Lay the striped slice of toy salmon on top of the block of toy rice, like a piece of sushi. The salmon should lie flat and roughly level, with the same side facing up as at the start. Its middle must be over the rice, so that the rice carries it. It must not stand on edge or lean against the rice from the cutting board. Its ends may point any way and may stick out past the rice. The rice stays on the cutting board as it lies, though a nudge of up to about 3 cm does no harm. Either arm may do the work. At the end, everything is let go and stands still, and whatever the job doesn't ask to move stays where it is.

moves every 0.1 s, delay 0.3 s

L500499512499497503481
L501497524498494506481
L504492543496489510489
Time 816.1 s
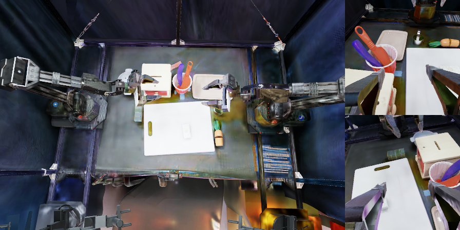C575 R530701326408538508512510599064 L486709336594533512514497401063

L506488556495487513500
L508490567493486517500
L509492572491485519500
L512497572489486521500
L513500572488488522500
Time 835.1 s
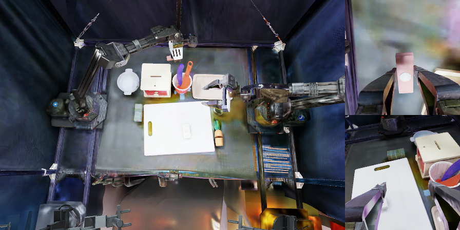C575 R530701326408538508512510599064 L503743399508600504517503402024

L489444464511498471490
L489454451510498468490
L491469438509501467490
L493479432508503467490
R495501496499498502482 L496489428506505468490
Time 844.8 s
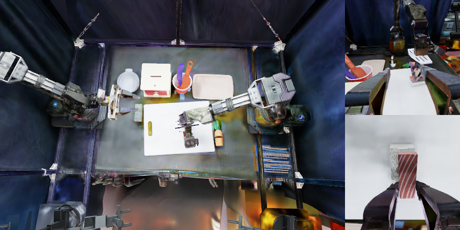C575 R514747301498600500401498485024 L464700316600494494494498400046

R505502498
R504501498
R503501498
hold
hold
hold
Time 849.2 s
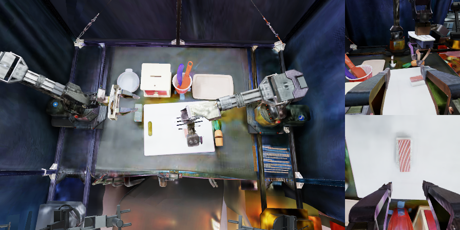C575 R516728300500600500401500484045 L464700316600494494494498400046

done
